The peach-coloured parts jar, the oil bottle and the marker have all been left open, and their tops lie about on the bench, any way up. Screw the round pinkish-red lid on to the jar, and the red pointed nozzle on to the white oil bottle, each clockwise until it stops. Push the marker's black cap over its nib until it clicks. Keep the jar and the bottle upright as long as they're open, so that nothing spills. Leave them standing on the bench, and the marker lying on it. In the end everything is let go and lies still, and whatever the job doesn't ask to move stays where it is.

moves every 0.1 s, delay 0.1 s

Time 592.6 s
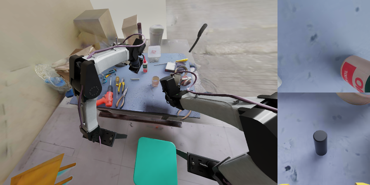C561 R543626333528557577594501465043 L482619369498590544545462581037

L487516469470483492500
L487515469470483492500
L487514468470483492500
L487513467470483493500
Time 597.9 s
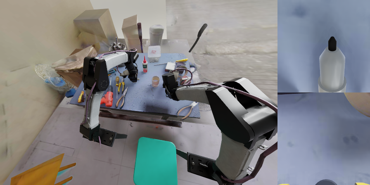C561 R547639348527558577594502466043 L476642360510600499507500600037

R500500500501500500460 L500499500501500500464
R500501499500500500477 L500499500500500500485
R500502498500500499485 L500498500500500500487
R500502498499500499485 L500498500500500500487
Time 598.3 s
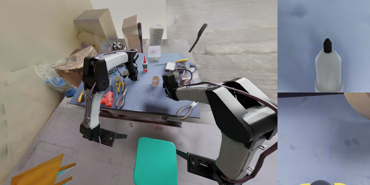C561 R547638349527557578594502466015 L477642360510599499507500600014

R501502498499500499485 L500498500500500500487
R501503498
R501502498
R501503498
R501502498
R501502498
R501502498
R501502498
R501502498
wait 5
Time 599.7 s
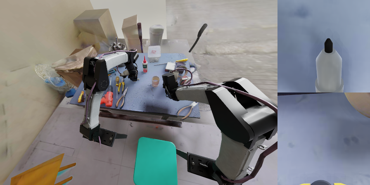C561 R547638348527557578594502466015 L476642360510600499507501600014

L501499502
L501499502
L501499502
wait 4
R498493495 L502491500501501499490
R496485489 L503482499501503498490
R492478484496496501490 L509476495503509494490
R486472481491491501490 L515473490504514490490
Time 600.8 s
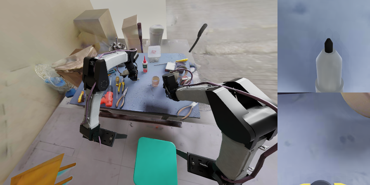C561 R548638347528558577594500465015 L477641360510599499507500600014

R478467485489485503490 L520474485506520486490
R473465488487480505490 L523479483507523484490
R470468491486478507490 L523485483508524484490
R469469493486476508490 L524488485509525483490
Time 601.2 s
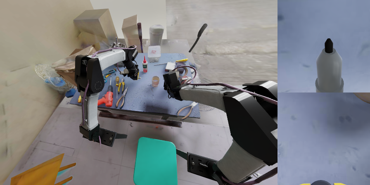C561 R546635341523567571596495473015 L481634357520598501520495598014

R470471492485476508490 L523488485510525483490
R470472491485475509490 L524486485512525482490
R472471491485476510490 L523484484513525482490
R473470490485476511490 L523483484514525482490
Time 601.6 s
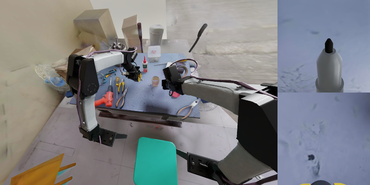C561 R538632338506579561600497495015 L486631351534594501539485591014

R473470488486477512490 L522482483515525481490
R472472486485476513490 L520482482515524481490
R472476484485476514490 L519483480516524481490
R472478484484477515490 L519482480517524482490
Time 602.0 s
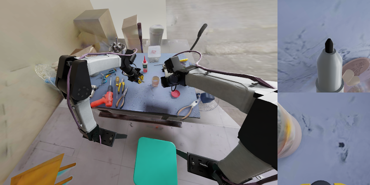C561 R531625336487588546598506517015 L491627343549587501555468577014

R473483482483477516490 L518482479518524481490
R473486480482477517490 L517481479518524481490
R472484479482478518490 L515481477518524481490
R472481479483478520490 L515481477519523481490
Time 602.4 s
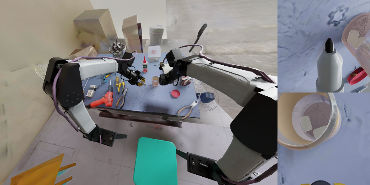C561 R525621333469591528592521533015 L494624336561579500563451560014

R471479478484479521490 L513481475520523481490
R471478476484480523490 L512481474520523480490
R471477476484481524490 L511481473521523480490
R471475476484482525490 L510481473521522480490
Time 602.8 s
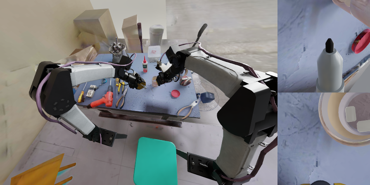C561 R518618329453588508581539544015 L496620327572570497565435539014

R471474476485484527490 L508481471522522480490
R471472475485485528490 L507481471522522480490
R471470476485487530490 L505481470523521479490
R471468478485488531490 L505482469523521479490
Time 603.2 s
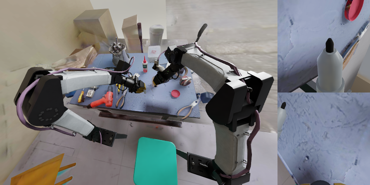C561 R511615325437577490564559549015 L497617318580559494559421516014

R472467478486490532490 L503482468523521479490
R473466478486492533490 L502482468523521478490
R473464479487495533490 L500482469523520478490
R474464483488497532490 L500483470522519479490
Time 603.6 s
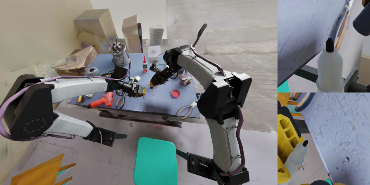C561 R504611320423559474544577546015 L497614308587548488548412494014

R477466487491498528490 L501485476519515482490
R481472489491499524490 L501486480518514484490
R484476490492500520490 L500487483516512485490
R485478491493500518490 L499489485515511486490
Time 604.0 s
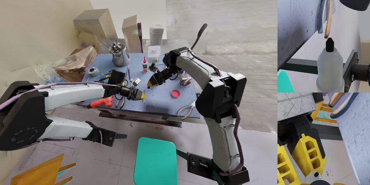C561 R500606318414541470527587541015 L496611301590539483535409476014

R486480491494500516490 L499490485513510488490
R486477494496501515490 L499491486512509489490
R487479494496501514490 L500490492510508490490
R489477494498501513490 L501490497509507491490
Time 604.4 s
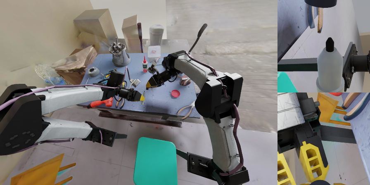C561 R498606316411533468521591536015 L496609298592535480527410467014

R489473495499501513490 L502490501508506491490
R491470496500501511490 L502491501507505492490
R492467497501501510490 L502492501506505493490
R493465497501501510490 L502493502505504494490
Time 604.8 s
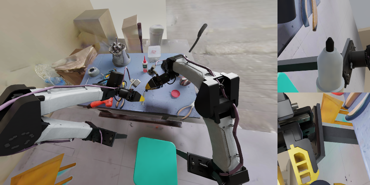C561 R497609315410530467518592534015 L496608297592532478523410463014

R494466497501501509490 L502493502505503495490
R494466496501501509490 L501495502504503495490
R494469497501501508490 L501497501503503496490
R495478498500500507490 L501497501503502496490
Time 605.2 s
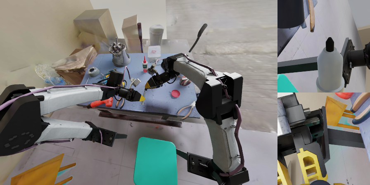C561 R496604315409527468515592535015 L496607297592531477520410461014

R497490499498500504490 L501498503502501498490
L501498502
R500505501
R501506501
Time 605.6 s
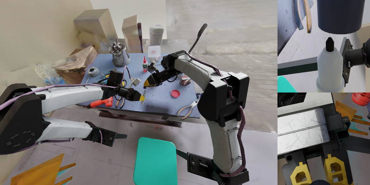C561 R495598314408522468510593535015 L496606297593529477517411459014

R501506502
R501507502
R501508502
R501509501
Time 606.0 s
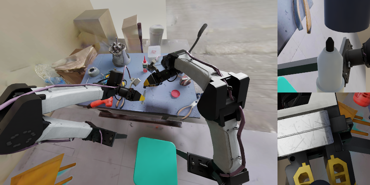C561 R495598314408522468510593535015 L496606297593529476517411458014

R501507501
R501504500
R501503500
R501503500
R503504499
R505504497
R504504497
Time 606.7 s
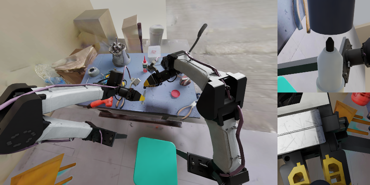C561 R495599314408522468510593535015 L496606297593529476517411459014

R503503497
R502500497
R502500498
R502500498
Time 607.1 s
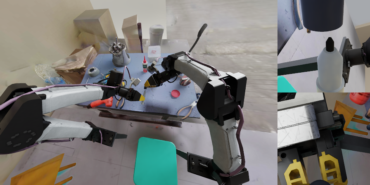C561 R495600314408522468510593534015 L496606297593529476517411459014

R502500498
R501500498
R501500498
hold
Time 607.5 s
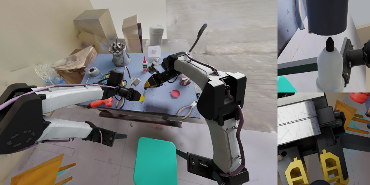C561 R496600313408521468510594533015 L496607297593529477518411459014

hold
hold
hold
hold
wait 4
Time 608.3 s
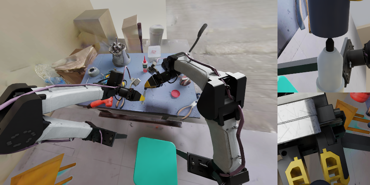C561 R496600313408521468510594533015 L496607297593530477518411459014

hold
hold
hold
hold
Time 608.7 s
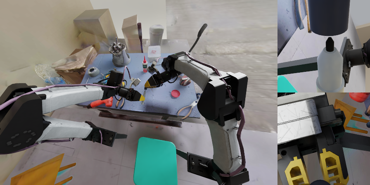C561 R496600313408522468511593534015 L496607297593529477518410459014

R499500498
R498501495
R498502494
R497504493 L499500502
R497505494 L499500502
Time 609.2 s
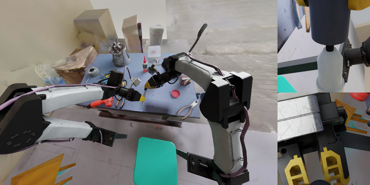C561 R496600312408523468511593535015 L496606297593529476517410459014

R497505495 L499501502
R498504495 L499501502
R498504495 L499502501
R498505495 L499502500
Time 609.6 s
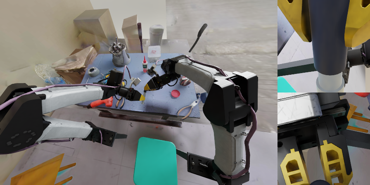C561 R495601309408522468510593535015 L497606297593528476517411458014

R498506494 L499502500
R497507492 L499502500
R497507492 L499502500
R499505495 L499502499
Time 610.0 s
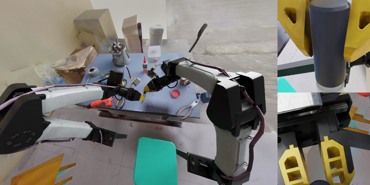C561 R494602307408521468509593536015 L496606297593528476516411457014

R499505496 L499502500
R499505497 L499502501
R499505497 L499502500
R499504497
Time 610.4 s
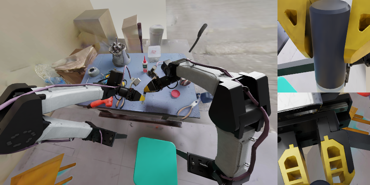C561 R494602307407521469510593535015 L496606297593528476516411458014

R499504497
R499504497
R499504497
R499504497
R499503498
R499502498
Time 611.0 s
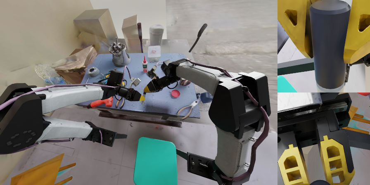C561 R494602307407521469510593535015 L496606297593529476517411458014

R499502498
R500502498
R500502498
R500502498
R500501499
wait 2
R498505495498499499490 L501497508504497499490
R496509492497498497490 L501494514507496499490
R494513487495497495490 L502491520509494499490
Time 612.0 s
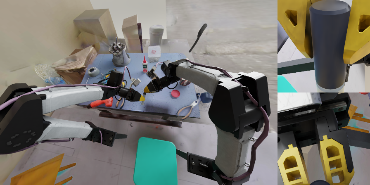C561 R494602306408522469511593534015 L496607296593528475517410459014

R492516483494496494490 L503487527512492498490
R491520479493495492490 L503483533515491497490
R489524475491494491490 L503480539518489497490
R490522477491494491490 L503479538518490497490
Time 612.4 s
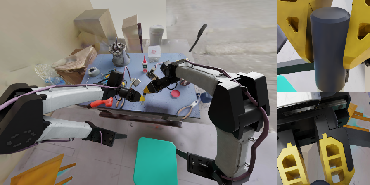C561 R494603306408522468511593534015 L496607296593529476517410459014

R490522477492494491490 L503479538518490497490
R490522477492494491490 L503479538518490497490
R490522477492494491490 L503479538518490497490
R493517483493496493490 L503483530514492497490
R495512488495497495490 L503487523512494497490
R495512488495497496490 L503487523511494498490
R496508492496498497490 L502490518509496498490
R497506494497498498490 L502492514507497498490
R498504496498499499490 L502493510506498498490
R499502498 L501494508505498499490
R499502498 L501495508504498499490
R500500500499500500490 L501496505503499499490
R501499502500500501490 L500498503502499499490
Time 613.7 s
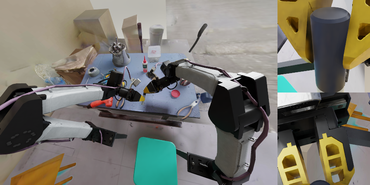C561 R494603306408523468511593534015 L496607296593528476517410459014

R501498504500501502490 L500499500500500500490
R502496505501501503490 L500500498
R502497505
R502497505
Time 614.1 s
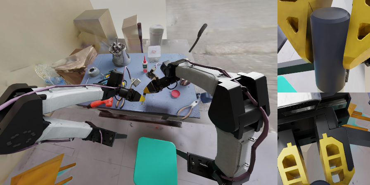C561 R494603306408523468511593534015 L496607296593528476516410459014

R502497505
R502497505
R502497505
R502497505
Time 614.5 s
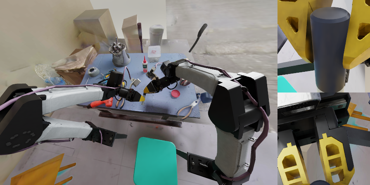C561 R494603305408523468511593534015 L496607296593528476517411459014

R502497505
R501497504
R500498504
R500498503
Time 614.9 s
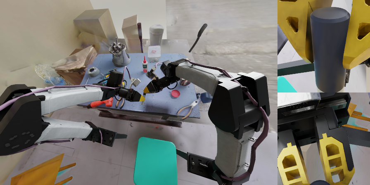C561 R494603305408523468511593535015 L496606296593529477517411458014

R500499503
R500499503 L499502499
R500499503
R500499503
R500499503
R500499503
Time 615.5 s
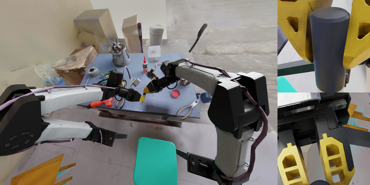C561 R494603306408522468511593535015 L496606296593529477517411458014

R500498502
R500498502
R500498502 L500501498
R500498502 L500501498
R500498501 L500501498
R500499501 L500501498
L500501498
L500501498
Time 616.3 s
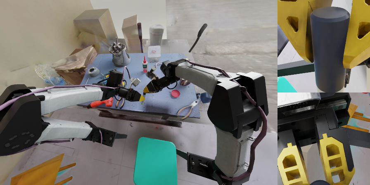C561 R494603306408522468510593535015 L496606297593529477517411458014

R501499500500500500524 L500501498
R501499500499500500524 L500501498
R504498501500500500520 L500501498
R506497500 L501500498
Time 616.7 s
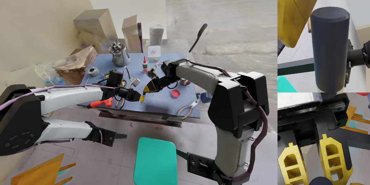C561 R495602307407522469510593536037 L496607297593529477518411459014

R508498499 L502499499
R510499498498499498500 L502499499
R517505497499498493500 L498505505500498506490
R523509497502496487500 L494510511499495513490
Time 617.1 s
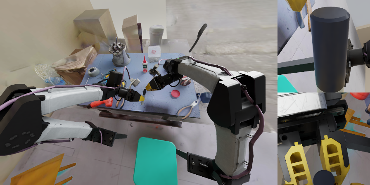C561 R498601310407522471510592537037 L496607296593530477519410460014

R529516497506494480540 L491515517499492520490
R534522495508493475540 L488517522501490524490
R535526492508492472522 L486521522502490527490
R536528492508492471500 L484524521501491529490
